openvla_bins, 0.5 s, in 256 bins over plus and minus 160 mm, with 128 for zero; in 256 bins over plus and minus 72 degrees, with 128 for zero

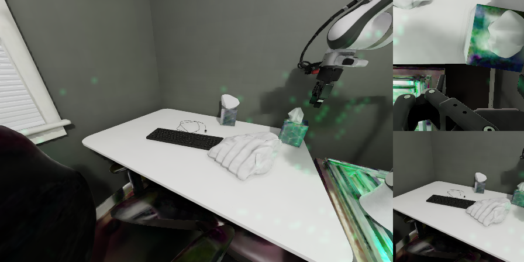R 568 -123 618, -6 89 45, 49 -37 79, 88. Camera 390, 1 -90 -44

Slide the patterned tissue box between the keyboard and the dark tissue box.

135 129 128 128 133 130 254
